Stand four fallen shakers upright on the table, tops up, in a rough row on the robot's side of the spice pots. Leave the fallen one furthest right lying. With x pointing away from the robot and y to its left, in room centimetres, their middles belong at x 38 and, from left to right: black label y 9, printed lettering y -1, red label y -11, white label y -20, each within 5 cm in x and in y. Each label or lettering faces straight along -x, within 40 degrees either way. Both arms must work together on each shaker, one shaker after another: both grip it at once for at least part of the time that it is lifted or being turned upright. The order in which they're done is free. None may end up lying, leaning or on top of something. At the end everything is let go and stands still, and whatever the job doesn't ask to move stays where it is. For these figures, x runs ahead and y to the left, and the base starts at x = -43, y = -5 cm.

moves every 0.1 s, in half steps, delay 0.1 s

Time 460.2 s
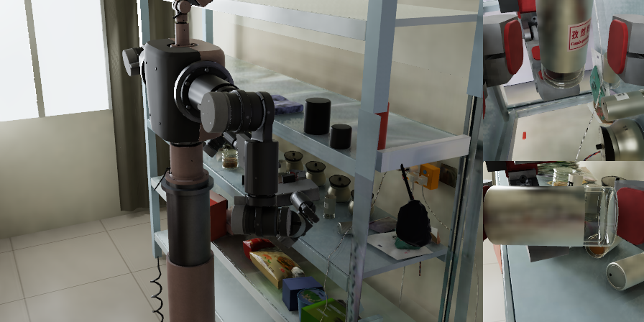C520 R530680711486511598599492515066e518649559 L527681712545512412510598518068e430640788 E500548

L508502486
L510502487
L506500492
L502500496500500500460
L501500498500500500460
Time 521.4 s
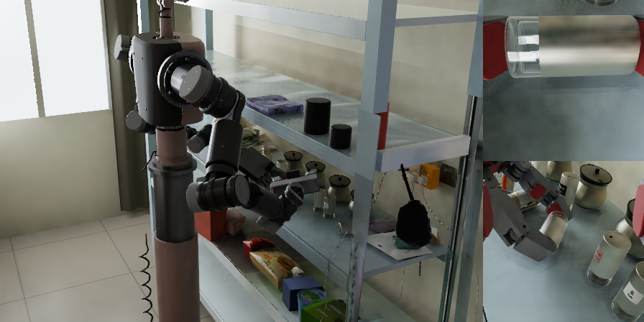C520 R543676697511525596598480494106e491629558 L549710732580552470463502407066e408653778 E500548

R501498518 L500474500
R499498517503496499500 L500474500
R499500517 L497472501498498499490
R502500516500498500500 L497472501
R499498522503496499500 L497478501487498499490
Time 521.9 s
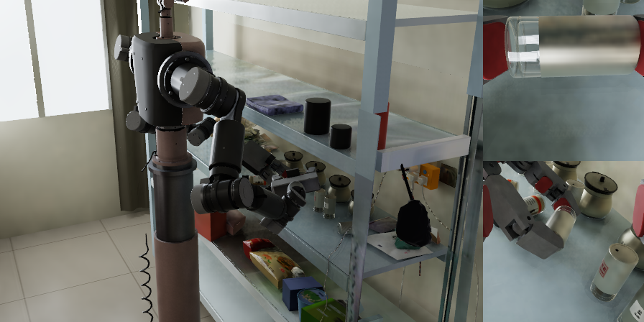C520 R542676702508523597598480497106e494632561 L550702733580552469463502407066e408653780 E500548

R498498525503494499500 L497480501477496497490
R500498524503496499500 L496484505473492497490
R499498526503496499500 L494486504470492500490
R499498526503496499500 L494486504469494501490
R499498526503496499500 L495484507468494499490
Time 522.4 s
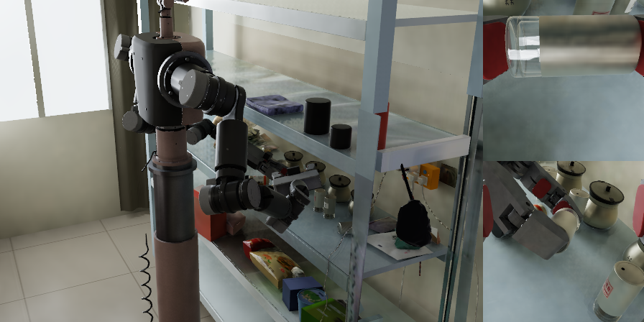C520 R542676708504520598598479500106e498635565 L548697732582542462467480408066e404654784 E500548

R500498524503494499500 L495484507468496499490
R498498523503494499500 L493486506469496501490
R499498522503496499500 L493484506468498503490
R500498520503496499500 L493484506466498502490
R501500518503496499500 L495486507469498501490
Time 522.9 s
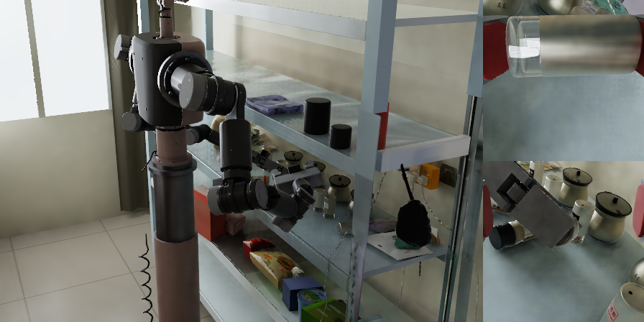C520 R542675714500518598597478504106e503637570 L547692733584529454472451418066e401654793 E500548

R500500515503496499500 L493488506468500503490
R501500513503496499500 L493484506465502504490
R501500513503496499500 L494484504467502505490
R500500511503496499500 L494486504470502504490
R500498511503496499500 L494488504470504504490
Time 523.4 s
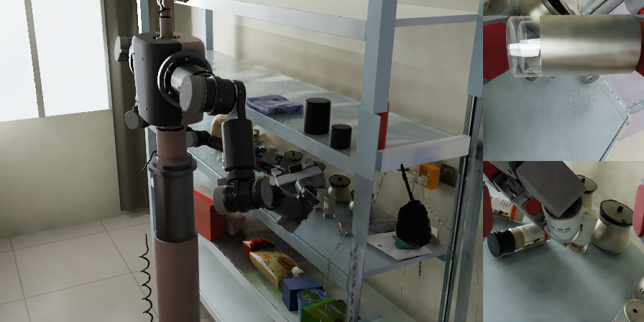C520 R541676718496516599597477508106e506638575 L545687735583515447474426438067e404652806 E500548

R501500507 L497494503481502503490
R500500504502496501500e500510515 L497492503486502502490
R498500505e501510518 L497488503479504504490
R503500508503498499500 L497492503481504504490
R500500504 L497492503488502503490
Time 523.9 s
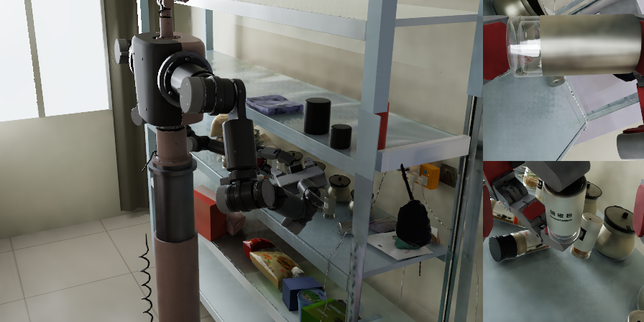C520 R541675720493514599597476510106e507640578 L544684735581506442476413457067e410649815 E500548

R501500503500498500500 L496490500493502501490
R498500504503498499500 L497492501495502502490e491506491
R500500504 L498494504496500500490e489508486
R501500503500498500500 L498496504496500500490
R501500503
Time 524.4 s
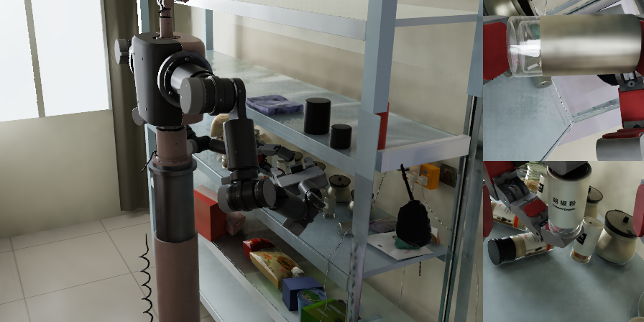C520 R541675721491512599596476512106e508640581 L543681736580503441476410463067e411648815 E500548

R499500506502496501500
R499500506 Le489508484
R502500505e493508510 Le488508484
Re490508507
R500500504
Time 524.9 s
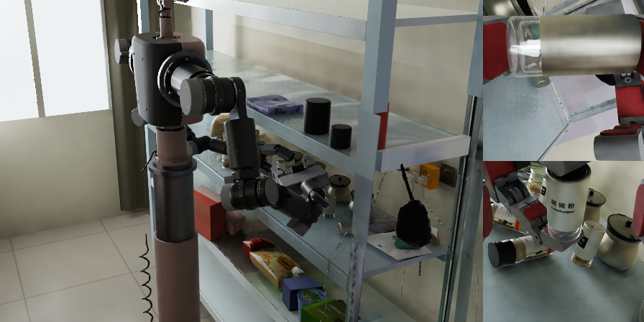C520 R541675722489512599596475514106e510641583 L543681736580503440476410463067e410649814 E500548

R498502504
R500500504
R500500504
R500500504 Le491506485
Le491506485
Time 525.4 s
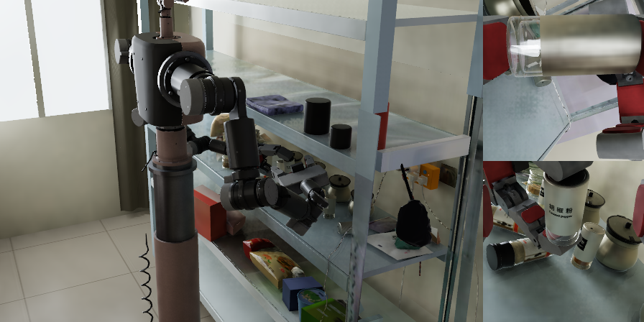C520 R541675723489511599596475513106e510641584 L543681735580503440476410464067e410649814 E500548

R498502504
R498502504
hold
R500500504
R499502506
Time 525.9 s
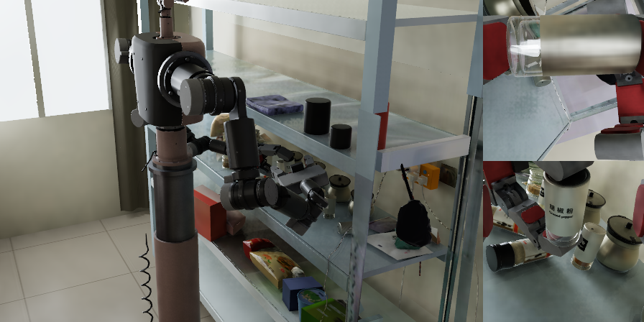C520 R541675724489511599596475513106e510642585 L543682736580503440477410464067e409650812 E500548

hold
hold
Re492506503
Re492506503
hold
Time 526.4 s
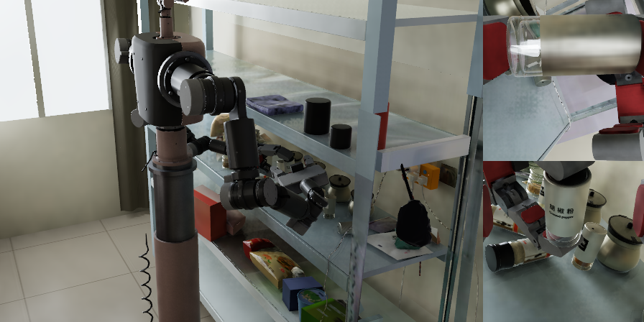C520 R541675725489512599596475514106e509642586 L543682736580503440477410464067e409650812 E500548

hold
hold
hold
hold
hold
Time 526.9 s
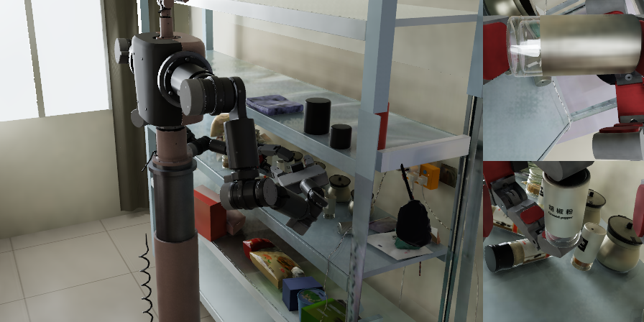C520 R541675725489512599596475513106e509642586 L543682736580503440477410464067e409650812 E500548

hold
R500506509499498502462
R503512517499498502462
R504512521499496502500
R503510523500496504500
R502506514
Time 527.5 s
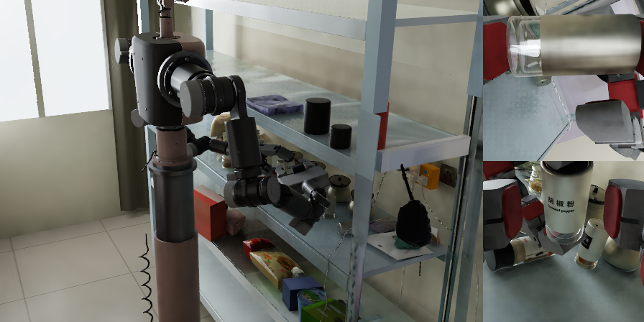C520 R541678728487512598596478516068e512642590 L543682736580503440477410464066e409650812 E500548

R501504513
R500506515 Le494504489
R501506513 Le494504489
R498504514
R497502516
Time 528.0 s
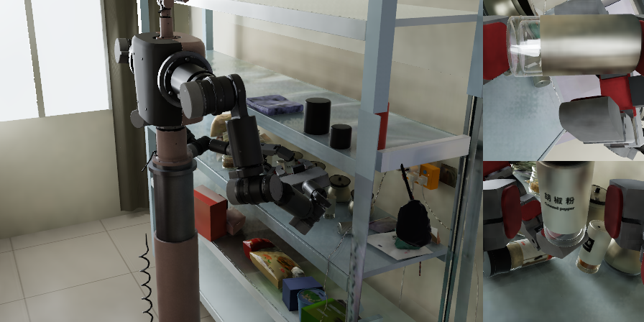C520 R541679732486512598596479516067e514643594 L543681736580503440477410464066e409650811 E500548

R498502514
R500502511
R500502504500498500460
R499502502500498500460
R499502506498500499474
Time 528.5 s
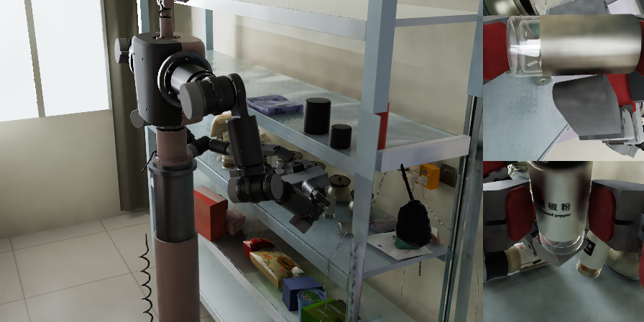C520 R541680735485511598596479517030e514643597 L543681735580503440476410464067e408650811 E500548

R498502510500500500486
R499500508500500500490e492506514 L501502503
R500502504500500500491
R500500504501500498492
R499502508500500500494
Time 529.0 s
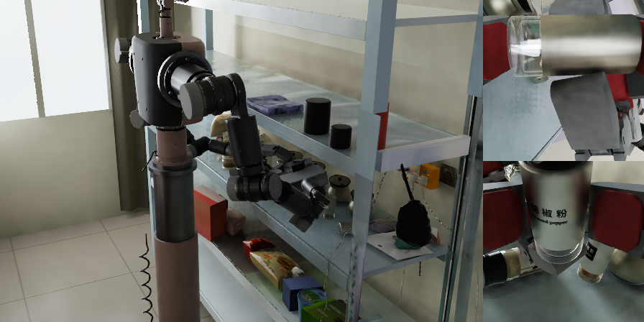C520 R541680737485512598596478517014e513644600 L542681734580503439476410464067e408650810 E500548

R499500508500500500494
R499502506 Le494504489
R500502504 Le494504489
R500500504 L502502505
R500500504
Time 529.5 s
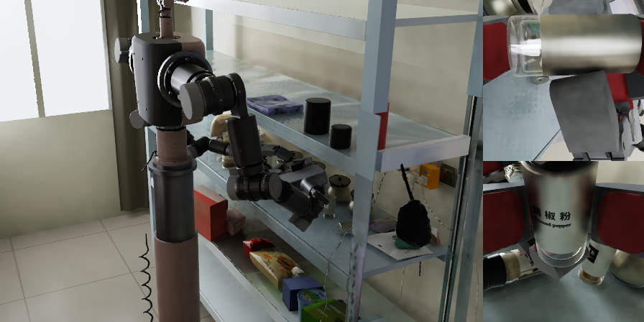C520 R540680738485512598596478517009e513644601 L542681734580503440476410464067e408651809 E500548

R498502505
R498502505
R500500504
R500500504
R499500506
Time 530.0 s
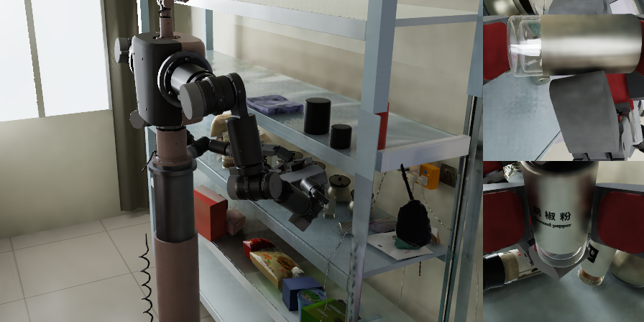C520 R540681739485512598596479517008e514644601 L543682735580503440476410464067e408651809 E500548

hold
hold
R498500499497500501499 L500498500
R498500499495500502499 L500498500497500501490
R500498500495500502499 L500498500495500502490
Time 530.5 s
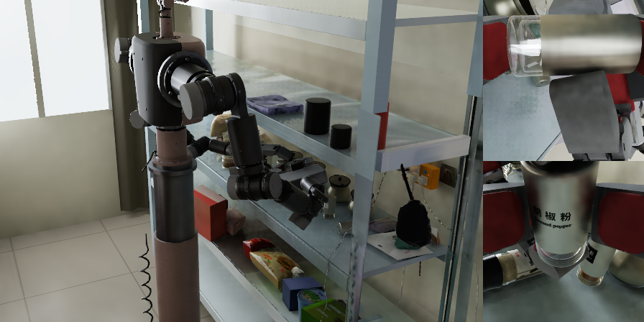C520 R541680740486513598596479517008e514644601 L543682736580503440477409464067e408651809 E500548

R500498500495500502499 L500498500494500504490
R500498500495500502499 L500498500492500503490
R500500500495500502499 L500498500495500502490
R498500499
hold
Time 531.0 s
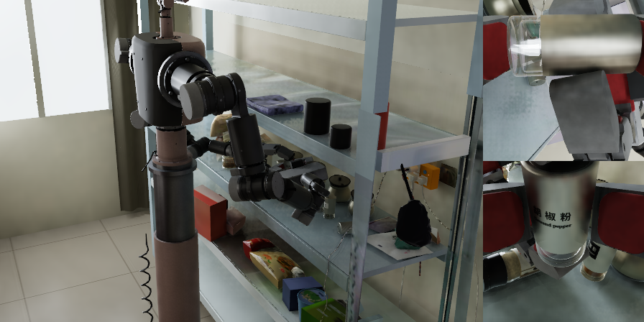C520 R541680740485517597597482518008e515643599 L543681736580502440479407469067e408651809 E500548

hold
hold
hold
L500500500497500501540
L499500502497500501540
L500500500500500500540
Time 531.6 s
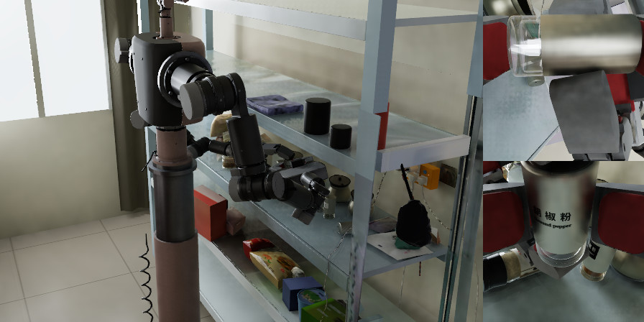C520 R541680740486517597597482518008e515643599 L543681736580502440479407469081e408651809 E500548

L500500500500500500513
L491498505498500499511
L484500512
L482498516
L480500515
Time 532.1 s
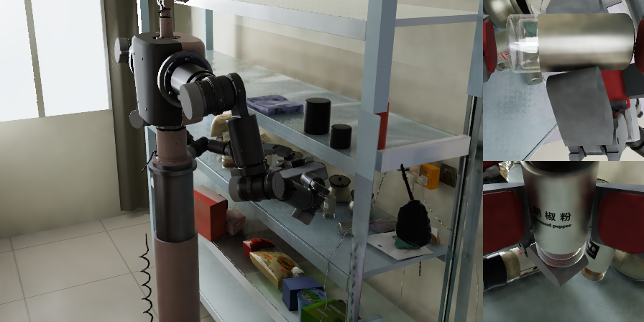C520 R541680740486517597597482517008e515643599 L541680737580501440478407470106e407650810 E500548

L481500513
L479502513
L478502514
L480502515
R507508503497504501500 L481500513
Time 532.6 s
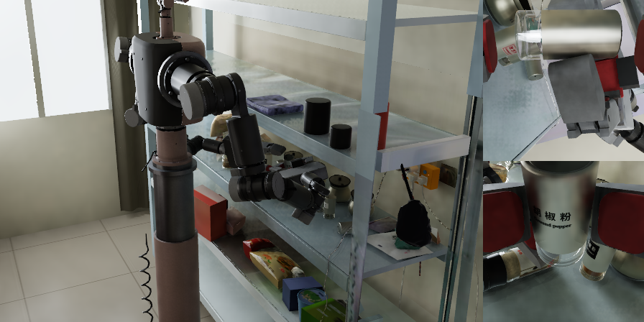C520 R541680740486517597597482517008e514643598 L536680741580501440479407470106e401650814 E500548

R515516505497510503500 L481500513
R516518503494518504500 L480502515
R515518505491526505500 L480502515
R511518505492526508500 L477502512
R512520503492526508500 L476502509
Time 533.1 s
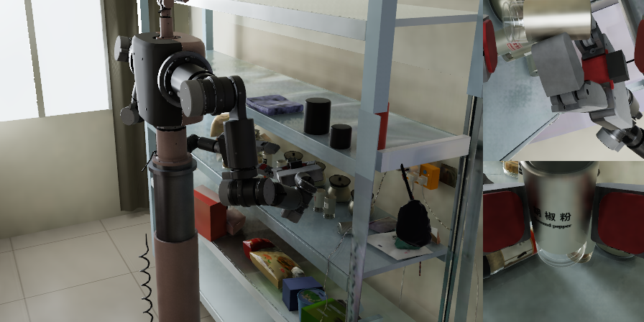C520 R545684741501523597599486502008e508646595 L530680744580501440479407470106e396649816 E500548

R514520502490528507500 L477502507
R511516505492528508500 L477502507
R510516507494528508500 L480502506
R511518505493528510500 L482502505
R511516505494528508500 L484500506
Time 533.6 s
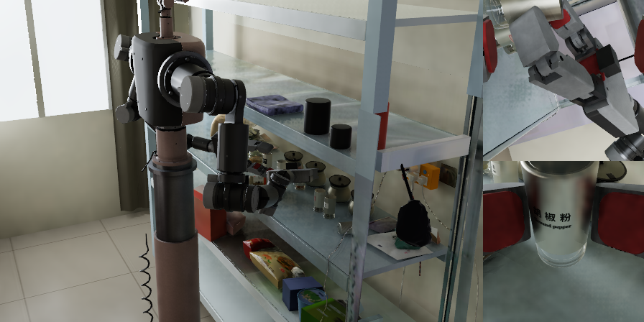C520 R550690742525532591597493476008e498650594 L525680746580501440479407470106e391648818 E500548

R510516507494528508500 L484500506
R512518508493528510500 L487502505
R512518508494528508500 L488502503
R509518509496528509500e436520561 L489500504
R509518510497528512500e424514569 L489502504
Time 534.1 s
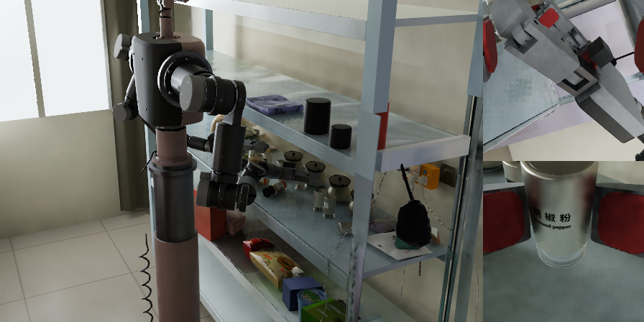C520 R554695743546540579587498450008e492652603 L521680747580501440479407470106e388647819 E500548

R507520510499528513500 L490502502
R510518507498528510500 L492500503
R508522506497520507500 L492500503
R507522510500510504500e470494537 L492502503
R506522507e482496521 L495500502
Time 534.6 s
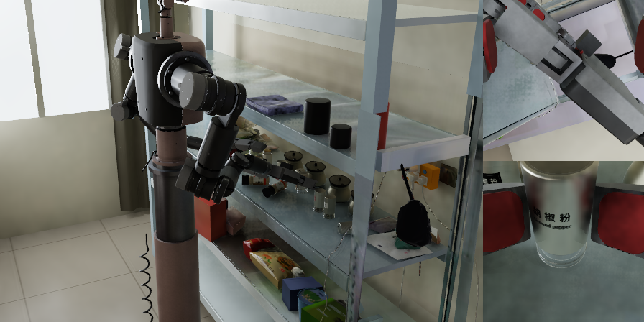C520 R557701744559547566573503432008e478654619 L519680748580501440479407470106e386646819 E500548

R505522504 L495500502
R503522503 L495500502
R504520502 L495502502
R502510501 L495500502
L495500502
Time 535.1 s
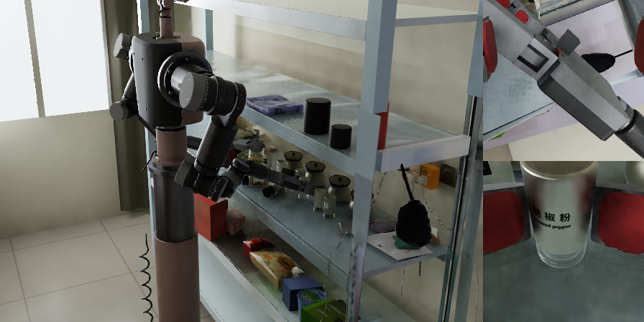C520 R558707745560547565572503431008e477653622 L517680749580501440479407470106e385646820 E500548

R500500500500500500540 L495500502
R500500500500500500540 L495502502
R499500502500500500540 L495502502
R500502500500500500530 L495500502
R499502497500500500518 L495500502
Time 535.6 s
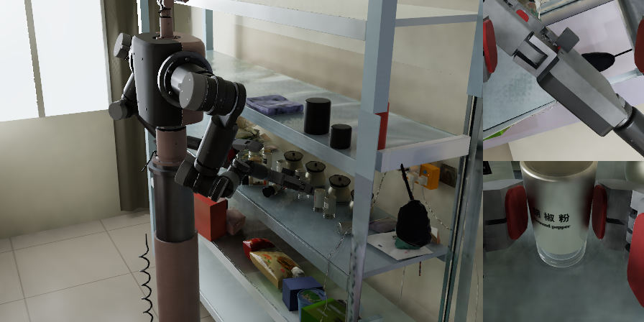C520 R558707745560547565572503431063e477653622 L516680749580501440479407470106e384645820 E500548

R495500496 L495500502
R491492491 L497500501
R488484488 L499502502
R486482487
R485482485
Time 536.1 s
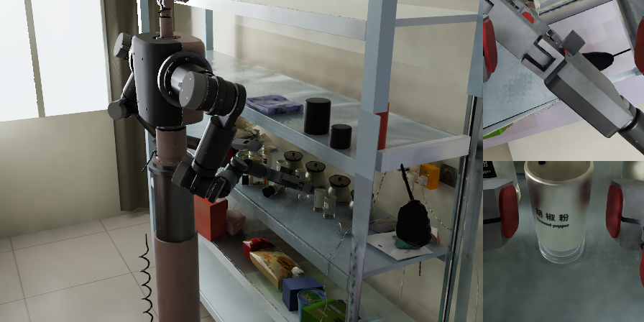C520 R557704743560547565572504431072e475653620 L515680749580501440479407470106e383645820 E500548

R485482485
R486482487
R486482487
R488484488
R488484488500500500536e467496496
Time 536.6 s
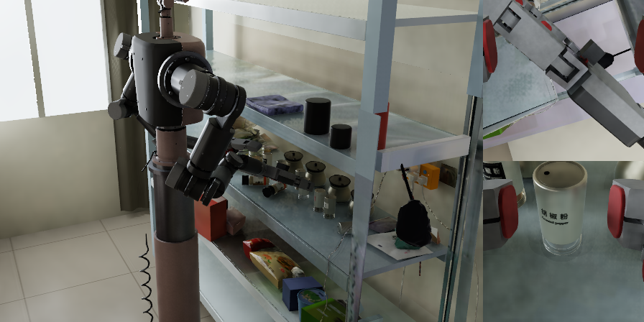C520 R553699739560547565572504431073e470654616 L515680749580501440479407470106e383645820 E500548

R486484487500500500536e461494498
R485484485501502503510
R487482485
R486482487
R484482486e468494494
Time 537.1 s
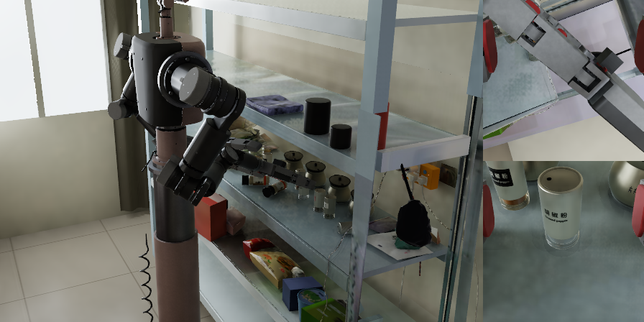C520 R549694735560547565572504431106e464653614 L515680749580501440479407470106e383645820 E500548

R486482487e462492496
R489486486
R490486489
R489486491
R491488491e471490500
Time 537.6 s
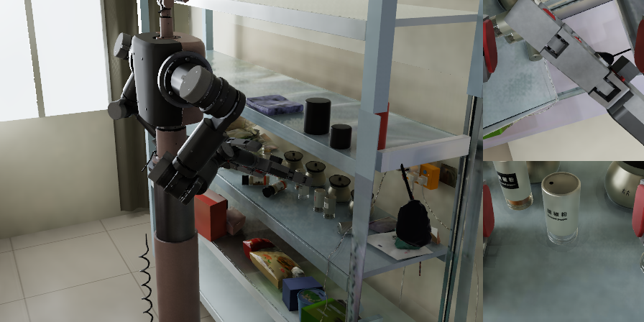C520 R546690732560547565572504430106e458651612 L515680749580501440479407470106e383645820 E500548

R492490492e468490503
R492492492
R492492492
R494492493
R494492495
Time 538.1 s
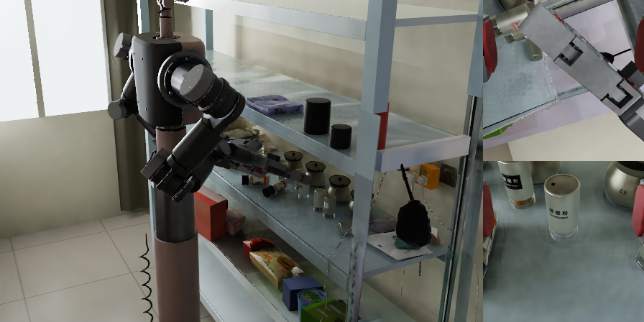C520 R544687730560547565572505431106e453650612 L515680749580501440479407470106e383645820 E500548

R495494496e477490503
R495494496e476490505
R495496496
R497496497
R497496497
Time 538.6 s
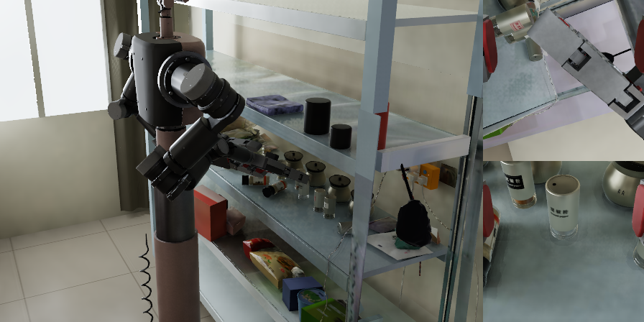C520 R543685728560547565572505431106e449648612 L515680749580501440479407470106e383645820 E500548

R497496497
R497496497
R499496497
R498498499
R496498498
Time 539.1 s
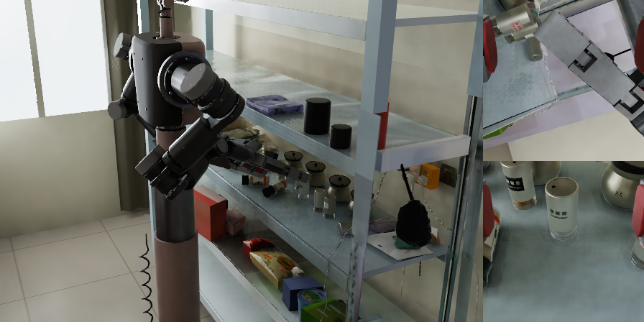C520 R542684728560547565572504431106e449648611 L515680749580501440479407470106e383645820 E500548

R497498497
R499498497
R498496499
R496496498e490496502
R499496497
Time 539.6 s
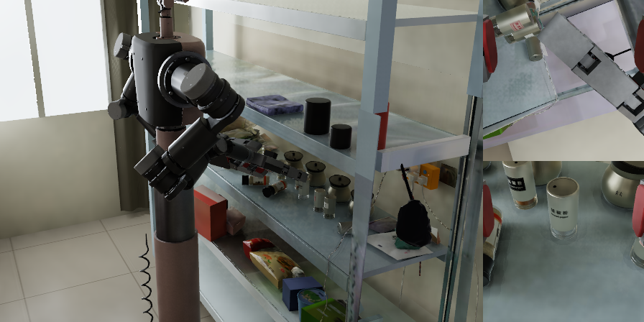C520 R541684727560547565572504431106e448648611 L515680749580501440479407470106e383645820 E500548

R499498497
hold
hold
hold
hold
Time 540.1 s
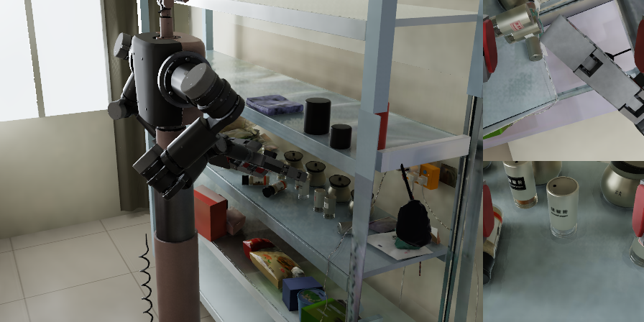C520 R541683726560547565572504431106e447647611 L515680749580501440479407470106e383645820 E500548

hold
hold
hold
hold
hold
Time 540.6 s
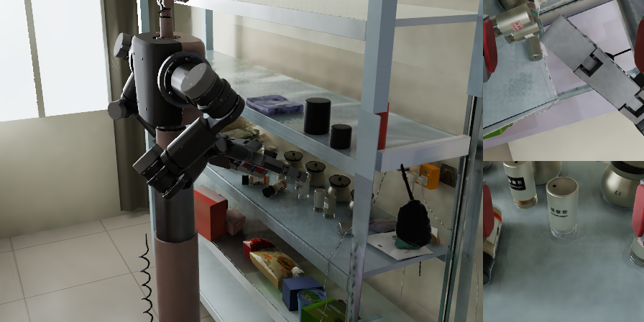C520 R541683726560547565572504431106e447647611 L515680749580501440479407470106e383645820 E500548

hold
hold
hold
hold
hold
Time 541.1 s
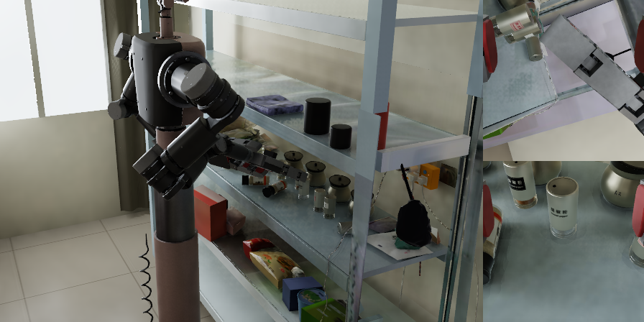C520 R541683726560547565572504431106e447647611 L515680749580501440479407470106e383645820 E500548

done
